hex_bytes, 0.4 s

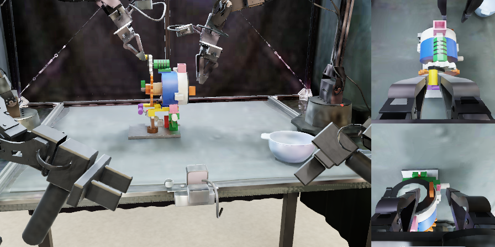R 47 185 1055, -34 94 -5, 8 -2 -100, 41. L -130 134 1096, 57 82 6, 10 1 -100, 9. Camera 369, 0 30 95, 100 0 0

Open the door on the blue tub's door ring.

80280080780080080056B7C880983A800800800FFF
